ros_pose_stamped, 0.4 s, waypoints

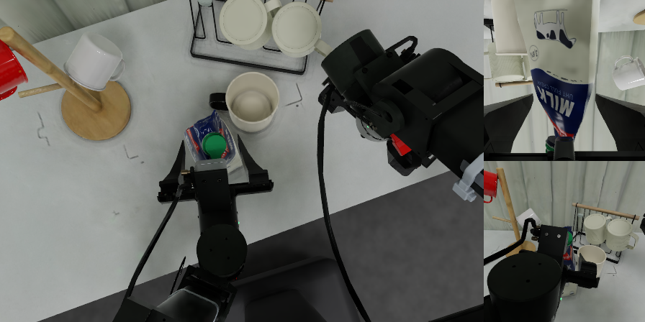R 356 -199 177, 11 -22 -97, 87 50 -2, 83. L 401 34 142, 97 -17 -18, 18 98 1, 84. Camera 269 24 761, 15 -5 -99, -29 -96 0
right_pose: {position: {x: 0.3562, y: -0.1995, z: 0.1769}, orientation: {x: 0.496, y: 0.859, z: -0.070, w: 0.105}}
right_gripper: {position: 0.0835}
left_pose: {position: {x: 0.4014, y: 0.0342, z: 0.1422}, orientation: {x: 0.071, y: 0.766, z: -0.053, w: 0.637}}
left_gripper: {position: 0.0838}

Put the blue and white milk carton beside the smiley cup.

right_pose: {position: {x: 0.3562, y: -0.1996, z: 0.1769}, orientation: {x: 0.496, y: 0.859, z: -0.070, w: 0.105}}
right_gripper: {position: 0.0838}
left_pose: {position: {x: 0.4024, y: 0.0334, z: 0.1402}, orientation: {x: 0.076, y: 0.768, z: -0.055, w: 0.633}}
left_gripper: {position: 0.0692}
